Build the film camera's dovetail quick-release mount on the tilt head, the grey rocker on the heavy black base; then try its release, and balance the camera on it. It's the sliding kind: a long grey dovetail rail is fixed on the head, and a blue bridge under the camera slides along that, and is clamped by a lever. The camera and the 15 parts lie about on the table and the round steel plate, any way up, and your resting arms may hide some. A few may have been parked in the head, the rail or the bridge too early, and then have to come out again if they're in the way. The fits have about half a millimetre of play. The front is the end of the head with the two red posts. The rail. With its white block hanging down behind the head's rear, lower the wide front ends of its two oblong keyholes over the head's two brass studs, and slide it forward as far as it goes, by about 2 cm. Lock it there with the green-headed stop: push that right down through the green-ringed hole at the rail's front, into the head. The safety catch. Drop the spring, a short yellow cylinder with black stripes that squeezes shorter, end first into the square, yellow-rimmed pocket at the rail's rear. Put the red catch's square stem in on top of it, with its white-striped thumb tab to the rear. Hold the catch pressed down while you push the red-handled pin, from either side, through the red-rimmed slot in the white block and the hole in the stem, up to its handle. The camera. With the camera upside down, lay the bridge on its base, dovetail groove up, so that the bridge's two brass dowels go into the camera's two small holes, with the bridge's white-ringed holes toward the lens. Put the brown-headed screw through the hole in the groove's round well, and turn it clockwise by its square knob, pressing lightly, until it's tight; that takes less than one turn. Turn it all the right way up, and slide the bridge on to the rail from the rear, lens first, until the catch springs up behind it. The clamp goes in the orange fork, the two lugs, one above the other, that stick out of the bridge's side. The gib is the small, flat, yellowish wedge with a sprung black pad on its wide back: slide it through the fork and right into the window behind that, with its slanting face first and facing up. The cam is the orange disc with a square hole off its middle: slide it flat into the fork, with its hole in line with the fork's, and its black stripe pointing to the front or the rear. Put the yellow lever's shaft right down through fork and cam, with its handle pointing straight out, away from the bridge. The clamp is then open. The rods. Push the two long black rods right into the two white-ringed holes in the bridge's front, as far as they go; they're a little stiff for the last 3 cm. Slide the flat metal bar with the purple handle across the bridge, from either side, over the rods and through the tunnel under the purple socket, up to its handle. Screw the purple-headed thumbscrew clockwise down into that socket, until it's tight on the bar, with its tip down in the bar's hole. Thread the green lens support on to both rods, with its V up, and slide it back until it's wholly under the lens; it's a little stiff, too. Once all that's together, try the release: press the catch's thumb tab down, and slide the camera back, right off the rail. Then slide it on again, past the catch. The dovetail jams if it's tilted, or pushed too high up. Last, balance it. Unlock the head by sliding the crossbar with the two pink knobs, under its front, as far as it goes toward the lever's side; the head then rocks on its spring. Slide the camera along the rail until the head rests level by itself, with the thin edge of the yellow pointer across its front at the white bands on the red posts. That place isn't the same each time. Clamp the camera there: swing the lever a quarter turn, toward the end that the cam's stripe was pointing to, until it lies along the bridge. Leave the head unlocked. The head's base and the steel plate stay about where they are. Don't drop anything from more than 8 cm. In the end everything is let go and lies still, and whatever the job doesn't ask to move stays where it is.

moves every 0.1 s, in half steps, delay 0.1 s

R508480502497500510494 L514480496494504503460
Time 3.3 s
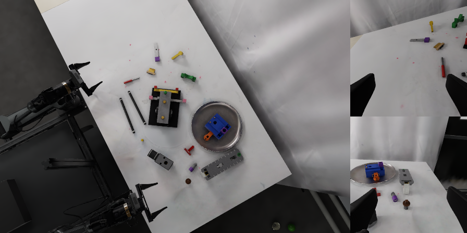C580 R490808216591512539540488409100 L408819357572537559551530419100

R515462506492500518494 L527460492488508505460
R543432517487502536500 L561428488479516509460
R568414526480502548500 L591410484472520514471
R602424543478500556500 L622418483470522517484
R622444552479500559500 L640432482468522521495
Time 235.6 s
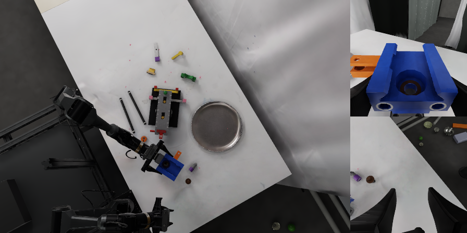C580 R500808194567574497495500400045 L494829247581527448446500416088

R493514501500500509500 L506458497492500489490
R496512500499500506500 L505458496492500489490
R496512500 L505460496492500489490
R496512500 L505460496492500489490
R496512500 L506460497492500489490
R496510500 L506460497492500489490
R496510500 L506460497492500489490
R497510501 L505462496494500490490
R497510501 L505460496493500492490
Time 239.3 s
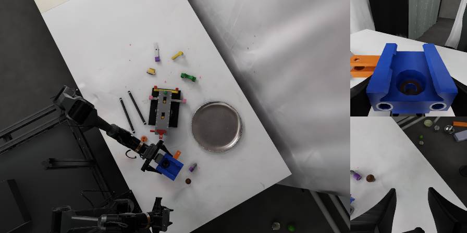C580 R500809194566575497495501400045 L494830248581526448446500416088

R497510498 L508464502493498492490
R497510498 L508466502493498492490
R496510500 L507466504493498492490
R496510500 L507466504493498492490
R496510500 L508466502493498492490
R497510498 L508466502493498492490
R497510498 L508464502493498492490
R496510500 L508464502493498492490
R497510501 L508464502493498492490
R496510500 L508466502493498492490
R497510498 L508466502493498492490
R497510498 L508466502493498492490
R497510498 L508466502493498492490
R497510501 L508466502493498492490
R497510501 L506470501495498493490
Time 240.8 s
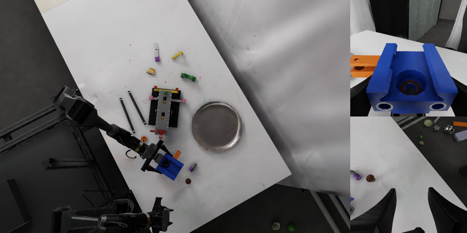C580 R500809194566575497495501400045 L494829248582525448446500416088

R496510500 L504476500496500495490
R496510500 L503486499
R496510500 L501492498
R496510500 L501494498
R496508500 L500494496
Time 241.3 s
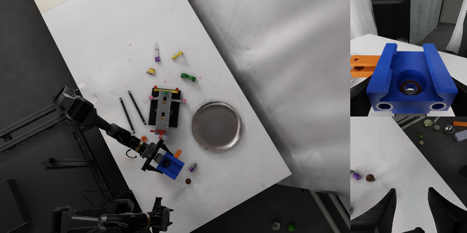C580 R500809194566575497495500400045 L495827249583522448447500415088

R496508500 L500492496
R497508498 L497500496502502501490
R497508498 L496506495503502502490
R496508500 L496504495
R497508501 L495508497
R497508501 L495512497504502505490
R497508498 L493514496504502505490
R497508498 L495518497
R496508500 L496518495
R497508501 L494520494
R497508501 L496518495
R497508498 L496516495
R497508498 L494514494
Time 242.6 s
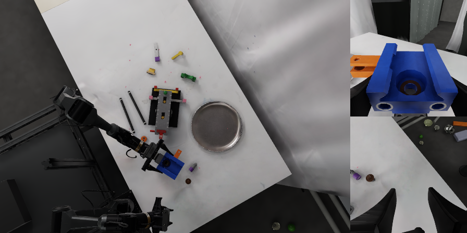C580 R500809194566575497495500400045 L495828249582524448447500415088

R496508500 L496514495
R497508501 L496514495
R497508501 L496514495
R497508498 L494512494
R497508498 L494512494
R496508500 L496510495
R497508501 L497510498
R497508501 L497510498
R497508498 L496510495
R497508498 L496510495
R497508498 L495510497
R497508501 L495510497
R497508501 L496510495
R497508501 L496510495
R497508498 L495510497
R497508498 L497508498
R496508500 L497508498
R497508501 L495508497
R497508501 L496510495
R497508498 L496508495
R497508498 L495508497
R497508498 L495508497
R497508501 L495512497
R497508501 L493514496
R497508501 L493516496503504504490
R497508498 L492518498503504504490
R497508498 L492520498504504505490
R497508498 L492520498504502505490
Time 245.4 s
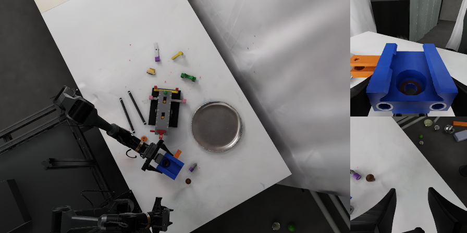C580 R500809194566575497495500400045 L494829249582524448446501416088

R497508501 L494518499
R497508501 L494518499
R497508501 L494516499
R497508498 L494516499
R497508498 L494516499
R497508498 L494514499
R497508501 L494514499
R497508501 L494514499
R497508501 L494514499
R497508498 L494514499
R497508498 L496512500
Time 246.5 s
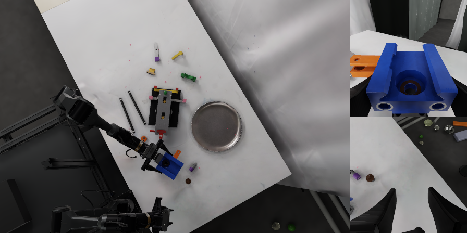C580 R500809194566575497495500400045 L494830249582525448446501416088

R496508500 L498510499
R497508501 L498506499
R497508501
R497508498
R497508498
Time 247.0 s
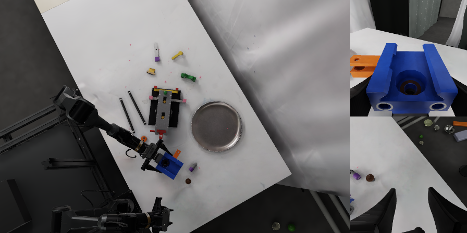C580 R500809194566575497495500400045 L493832249581527448446501416088

R497508498
R497508501
R497508501
R497508501
R497508498
R497508498
R497508498
R497508501
R497508501
R496508500 L503502499498500499490
R497508498 L504504500497500498490
R497508498 L504508500
R496508500 L504510500
R497508501 L504514500
R497508501 L503514499
R497508498 L503510499
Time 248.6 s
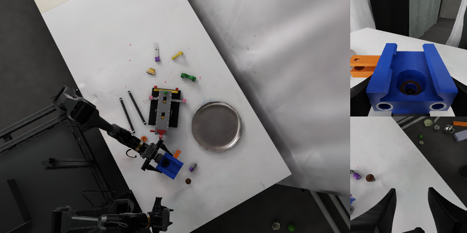C580 R500809194566575497495500400045 L494833249581526448446501416088

R497508498 L503510499
R497508498 L502512501
R497508501 L502512501
R497508501 L503510499
R497508501 L502510501
R497508498 L502512501
R497508498 L502512501
R496508500 L503512499
R497508501 L503510499
R497508501 L500512500
R497508498 L502512501
R497508498 L502512501
R497508498 L502512501
R497508501 L502512501
R497508501 L502510501
R497508501 L500510500
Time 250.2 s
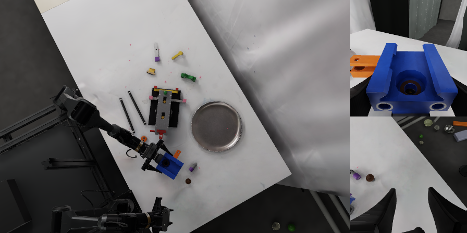C580 R500809194566575497495500400045 L494833249582524448446500416088

R497508498 L500510500
R497508498 L500510500
R496508500 L500510500
R497506501 L500510500
R497506501 L500510500
R497506498 L500510500
R497506498 L500510500
R498506499 L498508499
R497506501 L498508499
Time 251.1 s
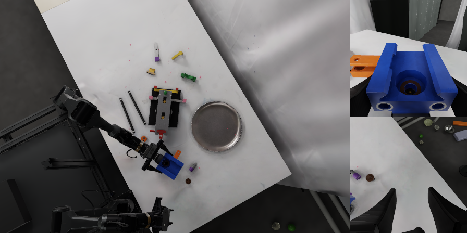C580 R500809194566575497495500400045 L494833248582524448446500416088

R497506501 L497508501
R512506511514510512487 L497518505503500504490
R528504524525518521487 L498530508503500506490
R557508554542540535493 L496528507503500506514
R577514579554556546500 L496528507503500506513
R583538601554572555500 L496526507505498507509
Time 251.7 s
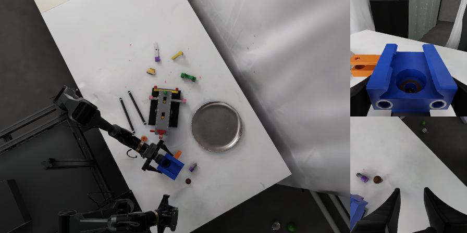C580 R506811199555584501481514403033 L494834248581524447446500416094

R582558612546580562500 L496516507503498506500
R561584616531582563500 L475506520
R544596614518580563500 L452498533
R515598588504566555500 L434490545
R494594565497552546500 L427480549
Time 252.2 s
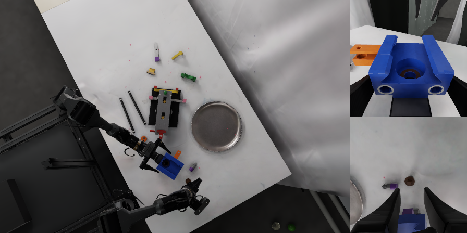C580 R522826221517598504428515432033 L490835251581527447445500416099

R483582534495530529500 L449486534
R484574516497516517500 L473494519
R490546506498506508500 L490500510
R494524506 L492502510
R495508504 L495504509
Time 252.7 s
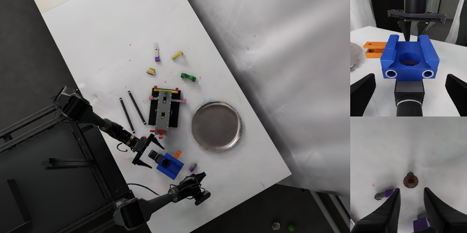C580 R521841227500600500416500445033 L483832255581526447445500416099

R494504503 L495504509
R494504503 L495504509
R494502503 L493504508
R494504503 L493504508
R494502503 L493504508
R494504503 L495504509
R494504503 L495504509
R495502502 L496504507
R495502502 L496504507
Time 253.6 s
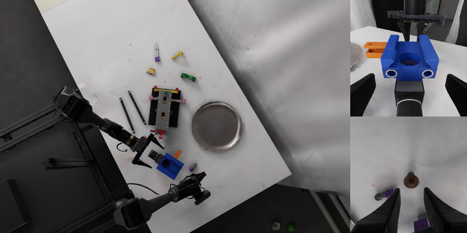C580 R521841227500600500416500445033 L483832256581526447445500416099

R495504502 L496504507
R495504502 L497504505
R495502502 L497504505
R495504502 L497504505
R494504503 L497504505
R495502502 L498504503
R495502502 L498504503
R495504502 L498504503
R494504503 L498504503
R495502502 L498504503
R495502502 L499504502
R495504502
R495504502
R496520503 L500518500500500500467
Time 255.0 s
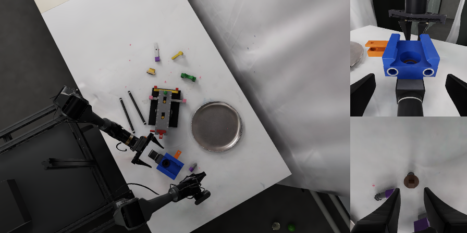C580 R521841227500600500416500445033 L482832256581526448446499416099

R496536503 L502532497500500500467
R495532502 L502530497500500500481
R495532502 L502532497
R495530502 L503530495
R495532502 L504530493
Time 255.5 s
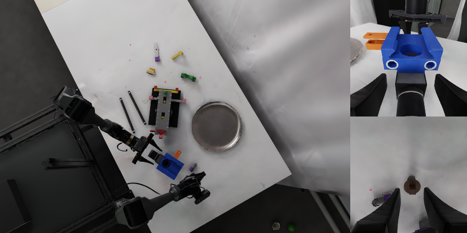C580 R521846227500600500416500445033 L482837256581527448446499416067

R495524502 L506520494
R495514502 L506516494
R495506502 L506514494
R493504501 L506516494500502496500
R493504501 L504518493
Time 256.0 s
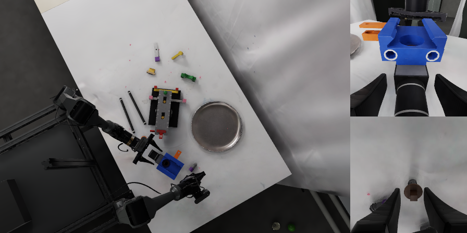C580 R521849227501600500416501445033 L482841256581527448446499416067

R493504501 L504518493
R493504501 L503514495
R493504501 L503508495
R493504501 L503502495
R495504502 L503502495
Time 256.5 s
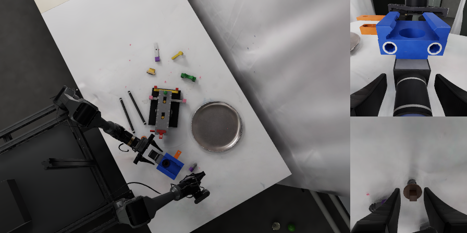C580 R521849227500600500416500446033 L483844256581526448446500416067

R496502503 L503500495
L503500495
L503502495
L501502494
L501502494
L503502495
L503502495
L503502495
L503502495
L503502495
L503502495
L500502496
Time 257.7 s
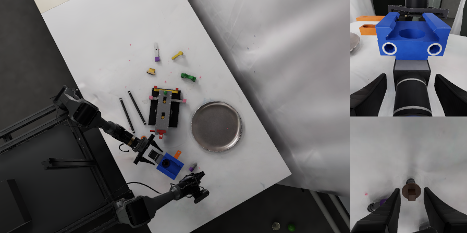C580 R520850228500600500416500446033 L483844256581526448446500416067

hold
hold
hold
hold
R500500500501500498467 L498500499500500500467
R500500500501500498467 L500500500500500500467
